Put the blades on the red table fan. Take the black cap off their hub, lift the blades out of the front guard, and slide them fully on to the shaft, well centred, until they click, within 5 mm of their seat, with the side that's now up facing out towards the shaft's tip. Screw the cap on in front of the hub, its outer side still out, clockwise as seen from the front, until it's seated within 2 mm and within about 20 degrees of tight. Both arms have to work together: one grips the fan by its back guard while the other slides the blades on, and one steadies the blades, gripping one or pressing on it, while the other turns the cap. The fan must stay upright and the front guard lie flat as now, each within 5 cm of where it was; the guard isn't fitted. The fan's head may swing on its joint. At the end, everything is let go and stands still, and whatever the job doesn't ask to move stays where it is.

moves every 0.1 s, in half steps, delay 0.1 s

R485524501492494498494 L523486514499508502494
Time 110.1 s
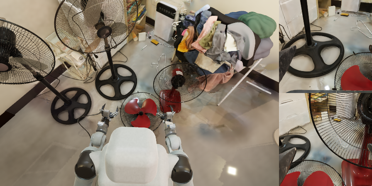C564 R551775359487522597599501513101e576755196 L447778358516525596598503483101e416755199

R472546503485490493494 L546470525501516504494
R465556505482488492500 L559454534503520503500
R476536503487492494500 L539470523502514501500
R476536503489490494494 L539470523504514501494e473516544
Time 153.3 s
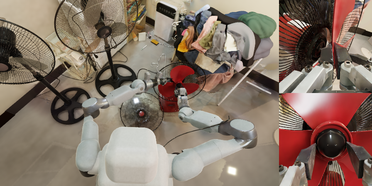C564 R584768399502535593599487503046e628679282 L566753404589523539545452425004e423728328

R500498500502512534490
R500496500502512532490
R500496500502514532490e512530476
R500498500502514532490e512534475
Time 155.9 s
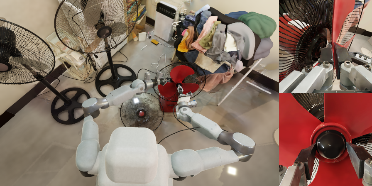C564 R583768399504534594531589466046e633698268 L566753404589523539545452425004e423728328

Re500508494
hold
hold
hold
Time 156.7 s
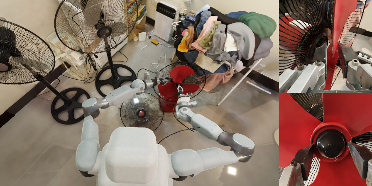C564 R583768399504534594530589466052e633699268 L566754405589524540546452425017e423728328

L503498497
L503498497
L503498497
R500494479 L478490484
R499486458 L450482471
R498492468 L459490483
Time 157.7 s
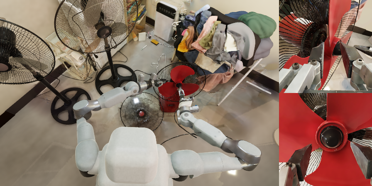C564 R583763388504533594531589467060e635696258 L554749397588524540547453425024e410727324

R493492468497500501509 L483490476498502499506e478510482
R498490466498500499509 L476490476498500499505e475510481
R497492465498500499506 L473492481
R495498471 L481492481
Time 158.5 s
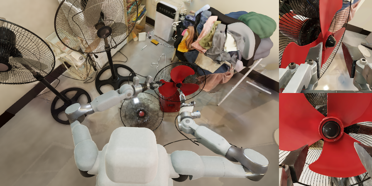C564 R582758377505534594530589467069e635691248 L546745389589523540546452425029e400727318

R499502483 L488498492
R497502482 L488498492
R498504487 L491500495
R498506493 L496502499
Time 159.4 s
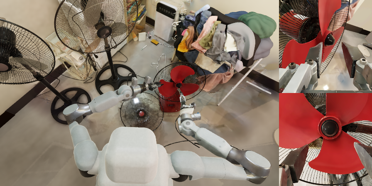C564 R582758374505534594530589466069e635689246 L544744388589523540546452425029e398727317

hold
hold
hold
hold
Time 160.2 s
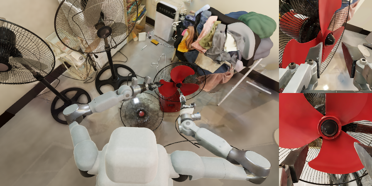C564 R582758374504534594530589466069e635689246 L544745388589524540546452425029e398727317

hold
hold
hold
hold
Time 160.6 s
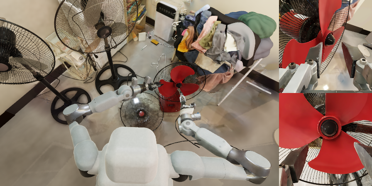C564 R582758374504534594530589466069e635689246 L544745388589524540546452425029e398727317

done
